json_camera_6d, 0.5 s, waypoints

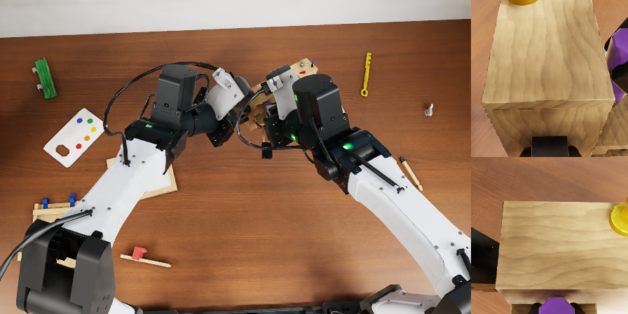R 69 -93 767, -42 -37 83, 85 -47 23, 12. L 14 -93 793, 72 -22 66, 52 79 -31, 14. Camera 896, 0 -37 -93
{"right": {"position": [0.069, -0.093, 0.767], "rotation": [-0.306, -0.802, -0.512, 0.853, -0.471, 0.227], "gripper": 0.012}, "left": {"position": [0.014, -0.093, 0.793], "rotation": [0.451, -0.571, -0.686, 0.524, 0.792, -0.315], "gripper": 0.014}}

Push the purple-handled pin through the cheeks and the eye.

{"right": {"position": [0.070, -0.090, 0.773], "rotation": [-0.300, -0.809, -0.505, 0.852, -0.465, 0.240], "gripper": 0.000}, "left": {"position": [0.015, -0.092, 0.792], "rotation": [0.443, -0.567, -0.694, 0.514, 0.796, -0.321], "gripper": 0.000}}
